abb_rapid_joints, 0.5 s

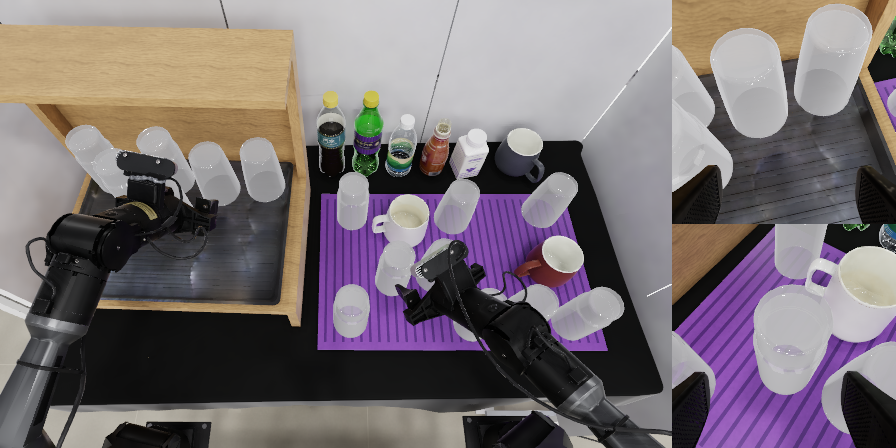R joints 31 60 -42 -1 31 1, 251 -145 180, 60 38 -70, 54 -84 0, 69. L joints -14 72 -77 -1 55 2, 344 226 284, 66 -17 -73, -25 -97 0, 70. Camera -1 -5 865, 46 0 -89, -1 -100 -1
T_ROB_R: MoveAbsJ [31.0,60.1,-42.0,-1.1,31.4,0.6], vmax, fine, tool0;
T_ROB_R: g_MoveTo 69.3;
T_ROB_L: MoveAbsJ [-14.5,72.1,-77.1,-0.5,54.9,1.8], vmax, fine, tool0;
T_ROB_L: g_MoveTo 70.1;

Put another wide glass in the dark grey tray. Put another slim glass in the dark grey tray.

T_ROB_R: MoveAbsJ [14.8,61.9,-38.5,0.2,20.3,-0.7], vmax, fine, tool0;
T_ROB_R: g_MoveTo 69.9;
T_ROB_L: MoveAbsJ [-27.1,73.9,-74.0,0.4,47.8,1.3], vmax, fine, tool0;
T_ROB_L: g_MoveTo 69.6;
